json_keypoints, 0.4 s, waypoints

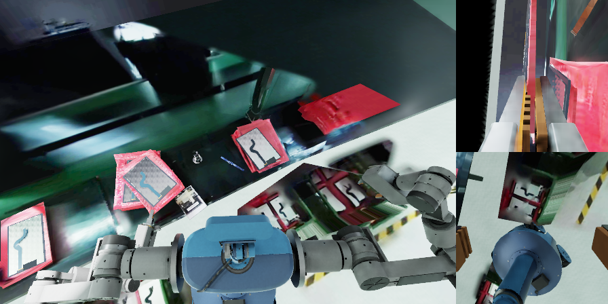R 213 -489 374, 26 2 -96, -67 -72 -19, 68. L 237 366 96, 98 -17 5, 5 -3 -100, 2. Camera -81 23 1202, 49 -1 -87, -4 -100 -1
{"right": {"points": [182.0, -490.8, 489.9, 242.7, -457.2, 382.6, 184.1, -520.7, 365.6]}, "left": {"points": [119.2, 386.5, 89.9, 237.7, 365.2, 85.5, 236.6, 365.9, 107.3]}}

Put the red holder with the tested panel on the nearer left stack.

{"right": {"points": [182.0, -490.9, 490.0, 242.9, -457.4, 382.7, 184.2, -520.8, 365.7]}, "left": {"points": [133.7, 470.8, 104.1, 250.1, 442.0, 93.1, 250.3, 442.1, 113.1]}}
